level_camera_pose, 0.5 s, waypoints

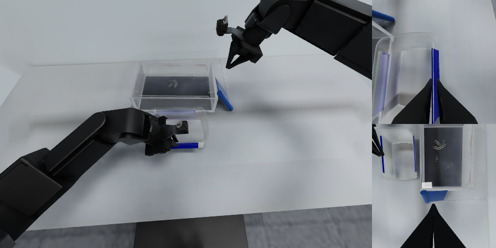R 140 323 404, -38 92 0, 1 1 100, 0. L -37 442 187, 53 84 10, 3 10 -99, 11. Base. Camera 512, 0 86 50, 100 0 0
R535581351462592500501501600000 L491611297553584510503510401011 B500500500

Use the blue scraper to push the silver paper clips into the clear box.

R539591346443580520515486598052 L493611298553584510503510401006 B499500500
